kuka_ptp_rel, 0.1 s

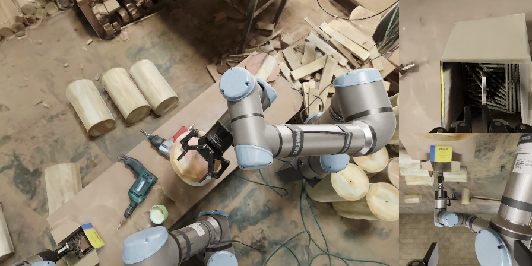R joints -34 -103 -58 -228 236 -17, 327 198 525, -6 92 -40, -100 -7 0, 87. L joints -30 -118 -81 -84 83 243, 444 760 140, -1 -26 -96, 4 96 -26, 17. Camera 247 224 1224, 20 -17 -96, -65 -76 0

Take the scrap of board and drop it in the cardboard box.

R: GRIP(87.6)
L: PTP_REL {A1 0.03, A2 0.45, A3 2.04, A4 -2.54, A5 -0.02, A6 0.02}
L: GRIP(57.0)
